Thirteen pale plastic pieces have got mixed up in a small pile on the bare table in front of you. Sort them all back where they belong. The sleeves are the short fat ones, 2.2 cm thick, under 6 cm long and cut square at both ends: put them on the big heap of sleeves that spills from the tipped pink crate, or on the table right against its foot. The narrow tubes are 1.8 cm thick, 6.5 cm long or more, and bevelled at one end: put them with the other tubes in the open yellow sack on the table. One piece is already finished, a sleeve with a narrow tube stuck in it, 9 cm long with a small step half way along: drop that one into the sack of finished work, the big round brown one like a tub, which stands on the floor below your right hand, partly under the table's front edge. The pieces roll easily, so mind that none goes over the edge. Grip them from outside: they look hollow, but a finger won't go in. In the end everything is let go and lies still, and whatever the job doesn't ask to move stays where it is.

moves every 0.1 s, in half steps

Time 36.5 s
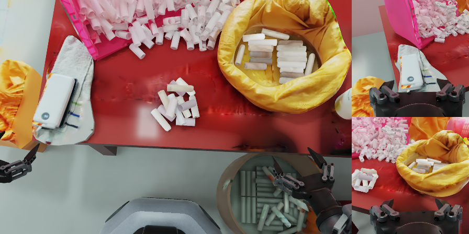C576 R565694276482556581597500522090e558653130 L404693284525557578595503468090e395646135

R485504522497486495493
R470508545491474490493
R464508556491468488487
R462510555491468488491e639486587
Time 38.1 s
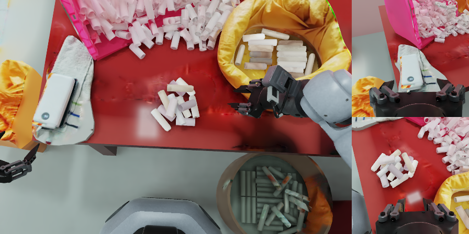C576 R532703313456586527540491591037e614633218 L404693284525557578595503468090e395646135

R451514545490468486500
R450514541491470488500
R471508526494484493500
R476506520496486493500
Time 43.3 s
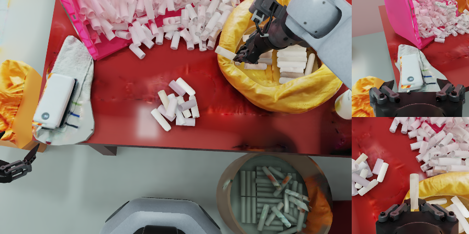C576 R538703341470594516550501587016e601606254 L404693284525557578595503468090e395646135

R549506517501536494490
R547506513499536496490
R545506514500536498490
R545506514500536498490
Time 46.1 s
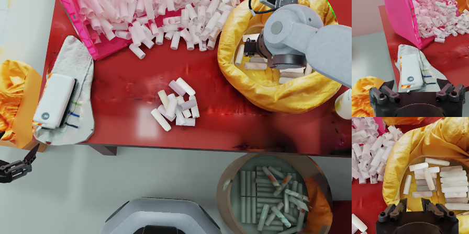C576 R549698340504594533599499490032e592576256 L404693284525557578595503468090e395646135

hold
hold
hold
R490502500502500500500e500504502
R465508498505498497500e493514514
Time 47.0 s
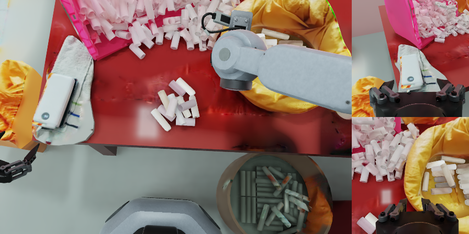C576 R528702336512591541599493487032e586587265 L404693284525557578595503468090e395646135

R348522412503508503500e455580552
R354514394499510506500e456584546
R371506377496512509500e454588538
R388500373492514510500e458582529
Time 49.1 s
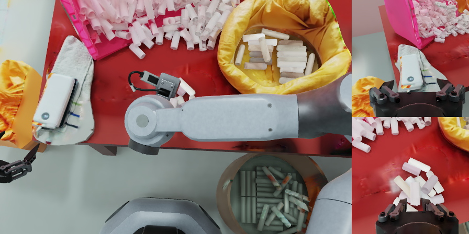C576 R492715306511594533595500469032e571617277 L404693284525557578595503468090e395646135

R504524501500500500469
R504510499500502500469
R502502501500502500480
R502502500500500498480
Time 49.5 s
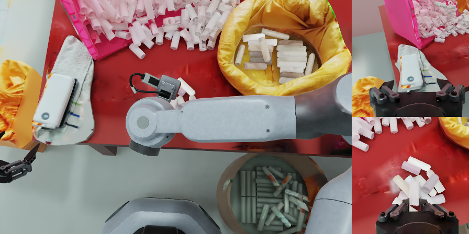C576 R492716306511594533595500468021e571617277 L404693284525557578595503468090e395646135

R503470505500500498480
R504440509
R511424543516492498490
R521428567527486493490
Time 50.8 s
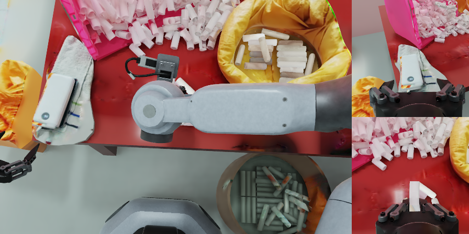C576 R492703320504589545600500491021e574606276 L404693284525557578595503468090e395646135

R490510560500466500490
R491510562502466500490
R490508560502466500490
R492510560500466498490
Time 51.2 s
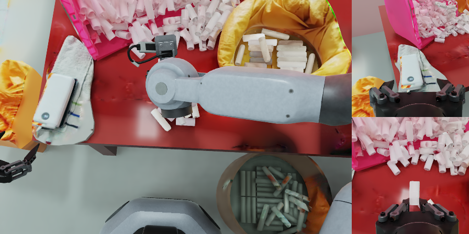C576 R488705331491589544598500519021e576604275 L404693284525557578595503468090e395646135

R491510562500464498490
R489508563502464500490
R489508563502466500490
R491510562500466498490
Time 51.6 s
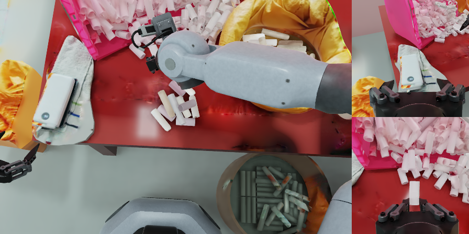C576 R484707343479589540589500547021e574603276 L404693284525557578595503468090e395646135

R491510562500466498490
R491508564502466500490e453464520
R491510564502464500490e442458523
R498508568503464495490
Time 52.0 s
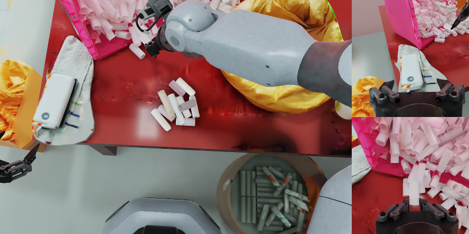C576 R479709354467589532571501570021e564599280 L404693284525557578595503468090e395646135

R498512568501466498490
R491514570502472500490
R492520576501476498490e413518523
R496512550501488498490e438510515
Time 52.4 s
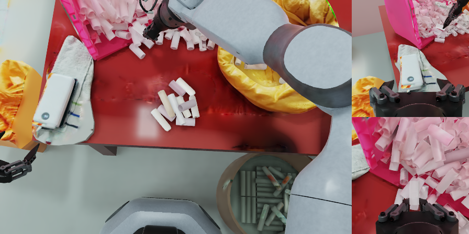C576 R475712365461589524555501584021e550601284 L404693284525557578595503468090e395646135

R504512550
R494520551
R492516535500500500514
R504506517502502500508
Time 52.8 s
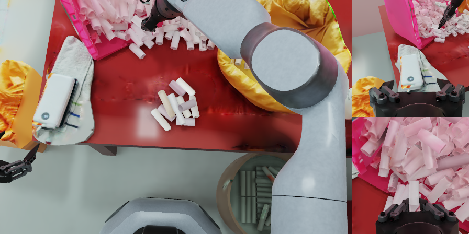C576 R474715373462589525555500584025e543605286 L404693284525557578595503468090e395646135

R513478501502500500507
R511458487
R523446476501484498507
R527450460499470496507
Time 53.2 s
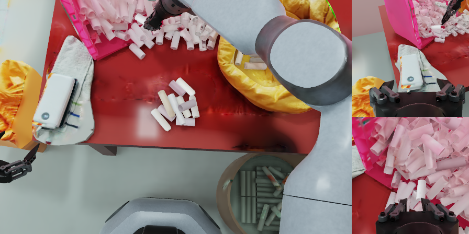C576 R477707369461589522547500588032e547599285 L404693284525557578595503468090e395646135

R522474474500480498500
R511492495
R501504496
R502500500
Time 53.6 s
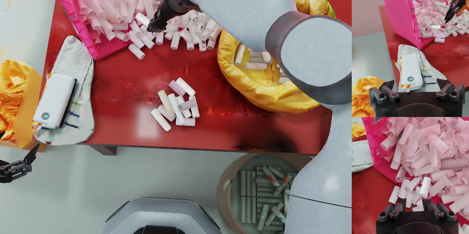C576 R479705367460589519542499591035e549595284 L404693284525557578595503468090e395646135

hold
hold
R506500499501498498500e502496500
R516500488505486497500e512488497
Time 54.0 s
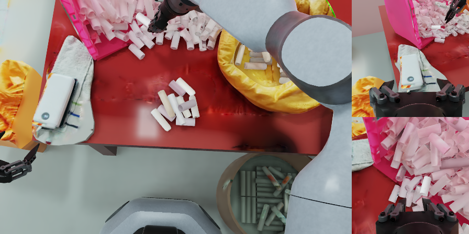C576 R480705366460590519540498592035e550595284 L404693284525557578595503468090e395646135

R528500472509470496500e525478492
R545502450509456494500e538470487
R556504425508446490500e545464483
R566508399503440489500e548460478
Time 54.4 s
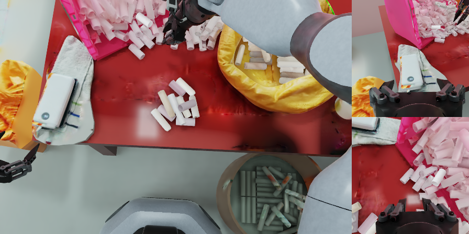C576 R489706354460591511505490599035e558589281 L404693284525557578595503468090e395646135

R573512377498434490500e549458473
R584514366495434489500e549462472
R589512367491440490500e547464472
R580506375487448491500e537470474
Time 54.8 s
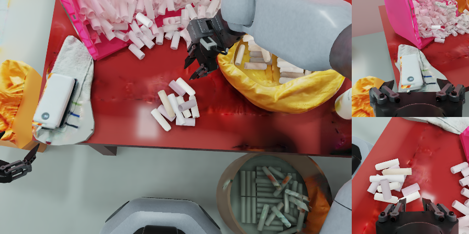C576 R507708328466594490458495591035e567582276 L404693284525557578595503468090e395646135

R567504403490460492500e528478481
R539500441495476495500e518486487
R515500476498492499500e507494494
R501498496
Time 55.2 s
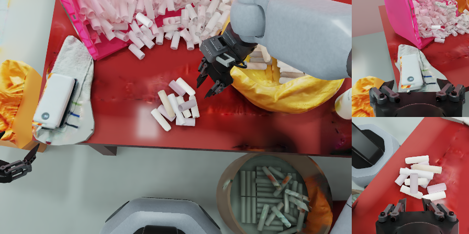C576 R514709317471594481445500584035e570579273 L404693284525557578595503468090e395646135

hold
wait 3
R480508486
R461516475
R458540473
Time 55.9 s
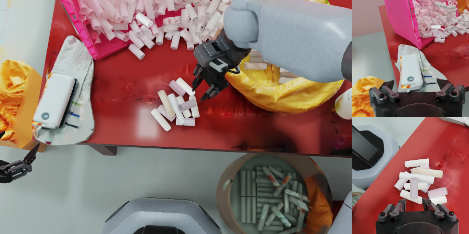C576 R510711315471594482446500584035e569580274 L404693284525557578595503468090e395646135

R470558480
R486556487
R497544497
R500524502500502500465
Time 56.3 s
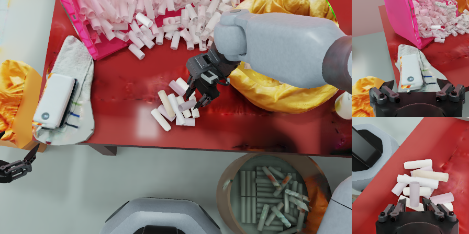C576 R507721312471594481446500584023e566585277 L404693284525557578595503468090e395646135

R500510500500502500465
R499502502500500500477
R500500500500500500480e510510498
R499464502500502500480e518486487
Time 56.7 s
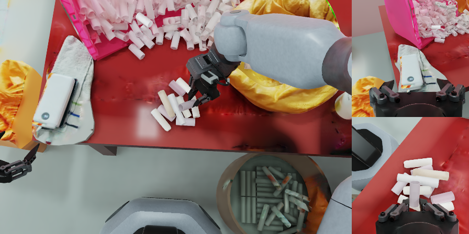C576 R508720312471594481446501584021e567585277 L404693284525557578595503468090e395646135

R495426503500502502480
R479408542502518501490
R471414567502534501490
R481452548502520501490
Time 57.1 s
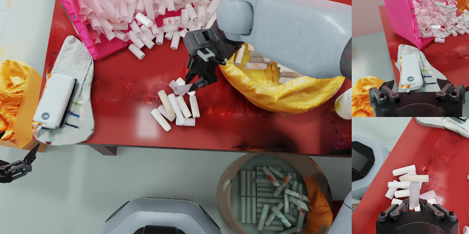C576 R504704320468594486459500591021e569579274 L404693284525557578595503468090e395646135

R494484516
hold
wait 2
R487504524500514502490
R477508549501530504490
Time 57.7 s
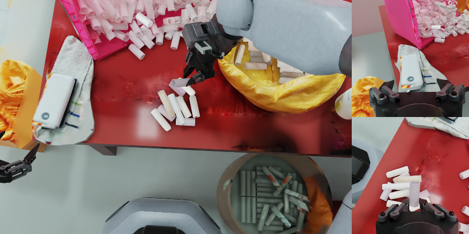C576 R502704324466593489467499594021e568580274 L404693284525557578595503468090e395646135

R476510562501534506490
R478510561501534504490
R478510563501534504490
R476508562501534504490
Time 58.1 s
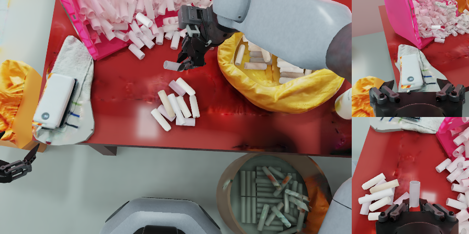C576 R498706336461592498492499600021e566585277 L404693284525557578595503468090e395646135

R478510561501536504490
R476508562501534504490
R476510562501534504490
R476508562501534506490e492538510
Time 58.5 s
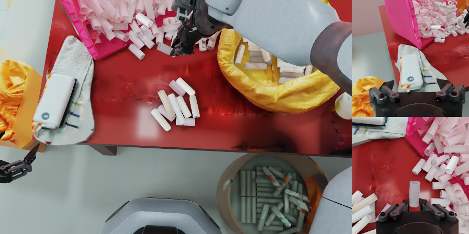C576 R493708349460591509518499598021e564591279 L404693284525557578595503468090e395646135

R477510559501534506490e492540510
R476508562501534504490
R476510560501534504490
R476510562501534504490
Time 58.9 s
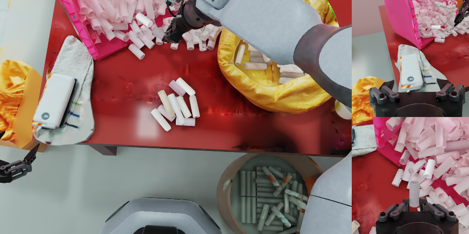C576 R488710361460590519543499591021e560598282 L404693284525557578595503468090e395646135

R478516563501530504490
R473516566501524504490
R487510540500514502490
R493510537
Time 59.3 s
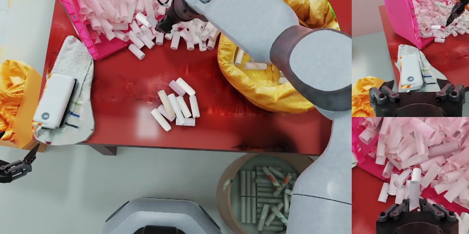C576 R484713371461589525554500584021e553605284 L404693284525557578595503468090e395646135

R491516546
R493514529500500498514
R505506513501502498507
R512480497501502498506
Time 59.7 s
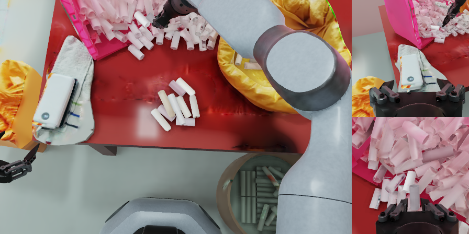C576 R482715375462589525555500584028e548608285 L404693284525557578595503468090e395646135

R508458484
R509444471498516499500
R511450452495530497500
R498472459496516499500e528456489
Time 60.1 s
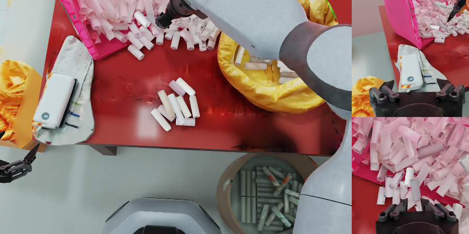C576 R485706369467590528566501575028e557600283 L404693284525557578595503468090e395646135

R489490480e500472498
hold
R504502499
hold
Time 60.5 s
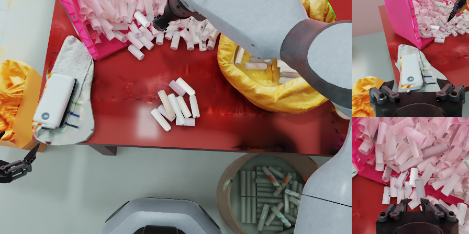C576 R484705368467590528566501575028e557597282 L404693284525557578595503468090e395646135

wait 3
R502500500e506498499
R500502492503502503500e513494495
R497504480505506505500e525488492
R499508461506508507500e534484488
R497510447506512509500e543482483
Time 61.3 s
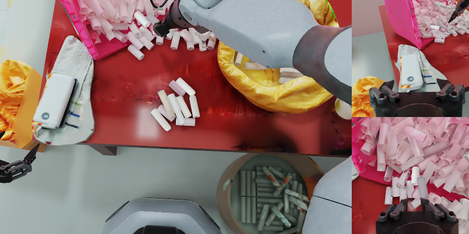C576 R484706364465587534570500571028e563595280 L404693284525557578595503468090e395646135

R508514432504518507500e548480478
R516516414499524506500e550480475
R528518398497528505500e554478470
R541520381493532504500e554478468
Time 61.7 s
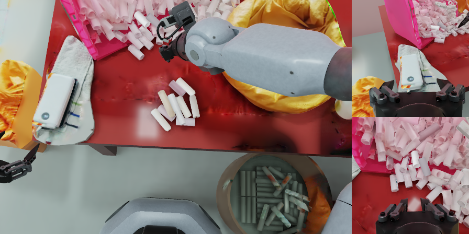C576 R490708348470585542584503554028e573591275 L404693284525557578595503468090e395646135

R554520367490536500500e553478466
R564520357486536495500e549482465
R566518350482534492500e545486466
R564514357481530490500e538488470
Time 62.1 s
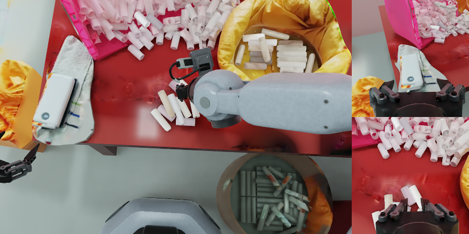C576 R505712320485590540596503528028e583587268 L404693284525557578595503468090e395646135

R555508373483524490500e531490474
R543506399487518491500e522492480
R524502438493510496500e514496488
R508500473e507498494
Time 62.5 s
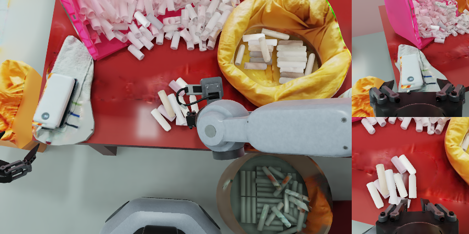C576 R513713303494594534598500517028e587586265 L404693284525557578595503468090e395646135

R503500495
hold
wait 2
R498514517
R494530534
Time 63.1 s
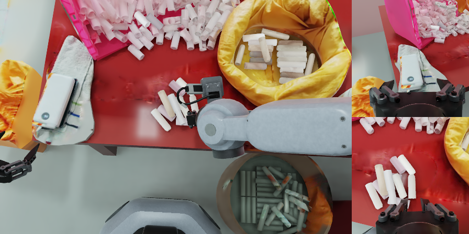C576 R513715305494594534599500517028e586587266 L404693284525557578595503468090e395646135

R491546537
R492554533
R496548517
R499538506
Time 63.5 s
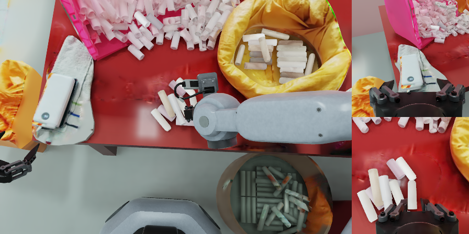C576 R512724310494594534599500517028e582593270 L404693284525557578595503468090e395646135

R498522500500500500472
R498508499500500500472
R498502500500500500483
R498500499500500500485
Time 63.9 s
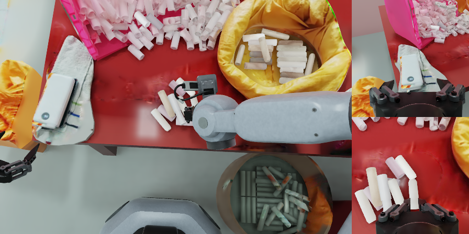C576 R512726310495594534599500517016e582593270 L404693284525557578595503468090e395646135

R500472502500500500485
R505444505498500500485
R522426530500502502490
R540428546502506501490
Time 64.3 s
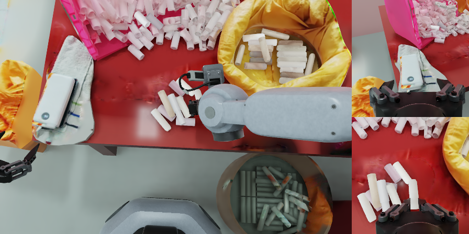C576 R516716313495594533599500516016e586587266 L404693284525557578595503468090e395646135

R551434555502518501490
R554438559502526500490
R557438562502528500490
R557438564502528501490e530500472
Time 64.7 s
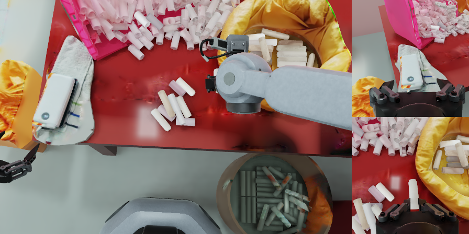C576 R527704324501594533600499498016e591582260 L404693284525557578595503468090e395646135

R535462541502516501490e522510482
R506488515
R496500499
R496500501
